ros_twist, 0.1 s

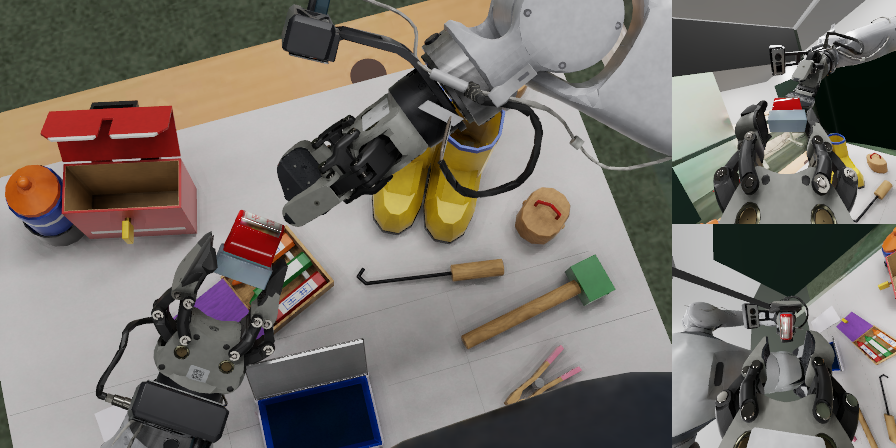R 393 15 397, -27 91 -32, 60 -10 -80, 46. L 365 66 369, 62 -59 51, -52 -80 -29, 48. Camera 193 38 1048, 26 -7 -96, -28 -96 0

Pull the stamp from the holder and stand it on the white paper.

right_twist: {linear: {x: -0.007, y: 0.021, z: -0.011}, angular: {x: 0.00, y: 0.00, z: 0.00}}
right_gripper: {position: 0.046}
left_twist: {linear: {x: -0.001, y: 0.001, z: 0.003}, angular: {x: 0.00, y: 0.00, z: 0.00}}
left_gripper: {position: 0.005}
